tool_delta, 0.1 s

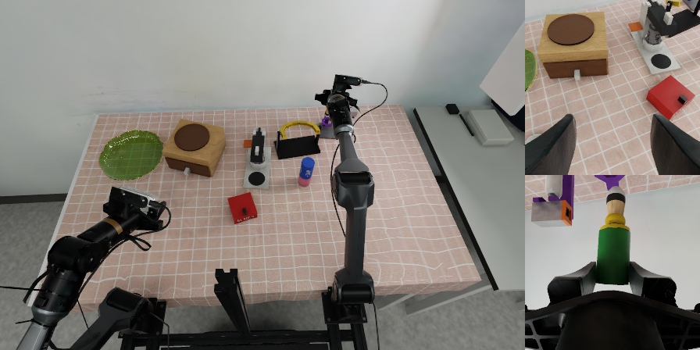R 271 740 849, 16 51 85, -98 -1 19, 40. L -273 646 345, 28 57 77, 94 0 -34, 52. Camera 950, 0 83 55, 100 0 0

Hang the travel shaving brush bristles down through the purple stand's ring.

R504498502500499498488 L541534539483500495501
